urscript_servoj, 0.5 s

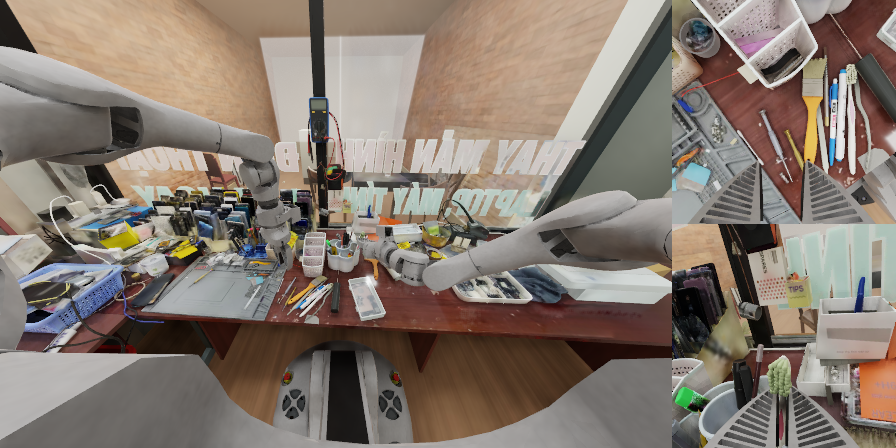R joints -2 -43 -134 -99 101 37 -27, 458 -80 133, 88 34 -34, 29 -94 -20, 7. L joints -28 37 125 -84 -107 68 -3, 284 211 152, 6 -4 -100, -64 -77 0, 37. Base. Camera -235 25 618, 87 0 -50, 1 -100 0
servoj([-0.0279, -0.7539, -2.3353, -1.7256, 1.7663, 0.6490, -0.4646]) # right
rq_move(240) # right
servoj([-0.4912, 0.6531, 2.1775, -1.4705, -1.8648, 1.1901, -0.0603]) # left
rq_move(176) # left
set_base([0.000, 0.000, 0.0000])

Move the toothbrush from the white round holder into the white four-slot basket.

servoj([0.1515, -0.8865, -2.3668, -1.9154, 1.7652, 0.5494, -0.4935]) # right
rq_move(253) # right
set_base([0.000, 0.000, -0.0001])
